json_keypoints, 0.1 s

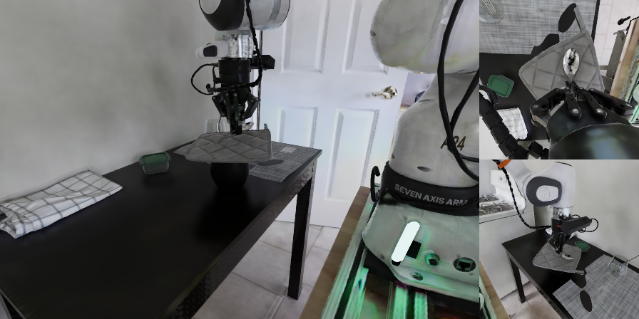R 408 -83 159, -2 0 -100, -100 1 2, 8. Camera 43 452 334, 51 -77 -37, -83 -55 0
{"arm": {"points": [410.2, -82.5, 278.5, 422.2, -82.6, 158.3, 393.8, -82.5, 158.8]}}

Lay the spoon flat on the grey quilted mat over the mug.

{"arm": {"points": [415.0, -76.3, 281.5, 424.9, -74.7, 161.5, 404.8, -74.4, 161.5]}}
